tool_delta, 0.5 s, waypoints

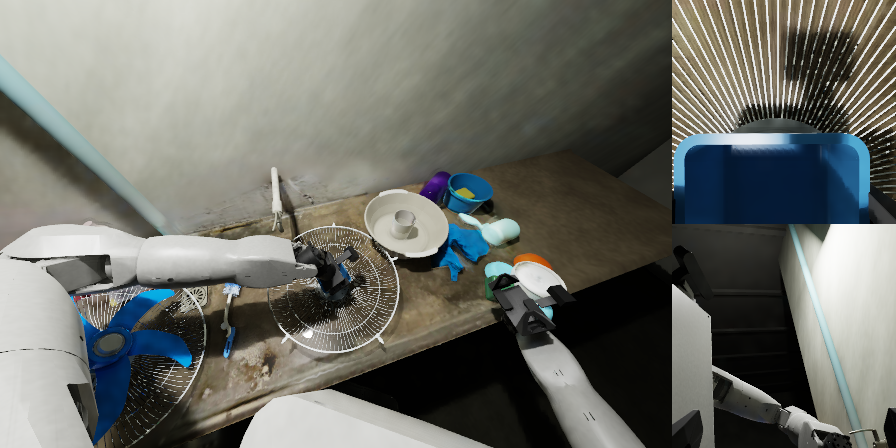R 410 481 171, -57 -81 12, -6 19 98, 89. L 3 664 292, 36 91 19, 47 0 -88, 73. Base. Head 15 52. Camera 730, 0 79 61, 100 0 0

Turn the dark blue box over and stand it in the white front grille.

R500500500500500500501 L504494505501501500459 B500500500
